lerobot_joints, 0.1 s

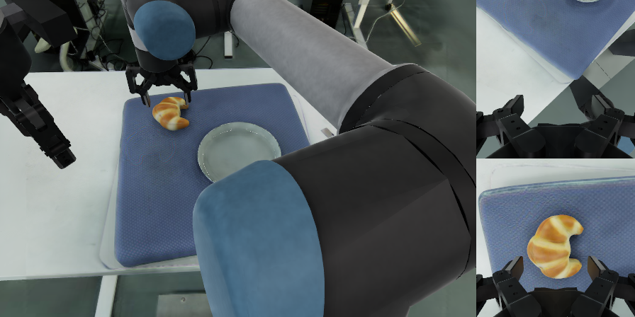R joints -156 -60 69 -98 -89 19, 584 155 113, -2 1 -100, 8 -100 -1, 80. L joints -205 -115 99 -73 -91 19, 320 245 301, -1 -1 -100, -69 -72 1, 85. Camera 70 9 613, 57 -2 -82, -2 -100 1
{"right_j1.pos": -156.2, "right_j2.pos": -60.1, "right_j3.pos": 68.8, "right_j4.pos": -98.0, "right_j5.pos": -89.3, "right_j6.pos": 18.9, "right_grip.pos": 94, "left_j1.pos": -205.1, "left_j2.pos": -115.4, "left_j3.pos": 98.7, "left_j4.pos": -72.9, "left_j5.pos": -90.6, "left_j6.pos": 18.7, "left_grip.pos": 100}

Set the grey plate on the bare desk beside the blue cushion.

{"right_j1.pos": -165.1, "right_j2.pos": -69.8, "right_j3.pos": 79.4, "right_j4.pos": -97.1, "right_j5.pos": -83.6, "right_j6.pos": -0.9, "right_grip.pos": 46, "left_j1.pos": -205.1, "left_j2.pos": -115.4, "left_j3.pos": 98.7, "left_j4.pos": -72.9, "left_j5.pos": -90.6, "left_j6.pos": 18.7, "left_grip.pos": 100}
